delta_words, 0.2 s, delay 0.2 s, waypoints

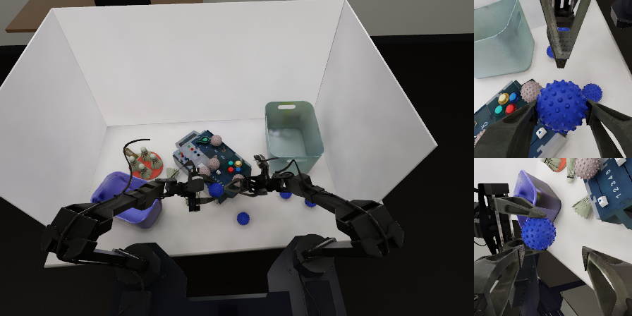R -13 824 410, -86 50 11, 51 82 26, 70. L -80 836 413, 84 50 20, 5 30 -95, 49. Camera 1054, 0 83 55, 100 0 0

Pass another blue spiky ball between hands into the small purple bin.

R right 68 down 6 away 3 tipnear 4 cw 5 tipright 7 open 1 L left 66 down 8 near 6 tipnear 7 ccw 9 tipleft 4 close 14
